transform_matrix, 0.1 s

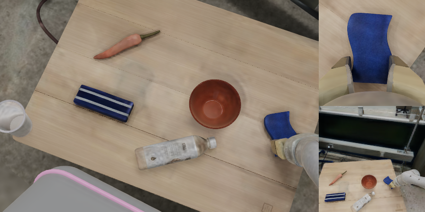R 526 -226 29, 27 21 -94, 61 -79 0, 58. Camera 149 -7 1310, 25 11 -96, 41 -91 0
matrix: 0.743 0.613 0.268 0.526 0.575 -0.790 0.213 -0.226 0.342 -0.004 -0.940 0.029; gripper: 0.058

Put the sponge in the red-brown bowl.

matrix: 0.715 0.658 0.237 0.529 0.623 -0.753 0.211 -0.217 0.317 -0.003 -0.948 0.070; gripper: 0.018
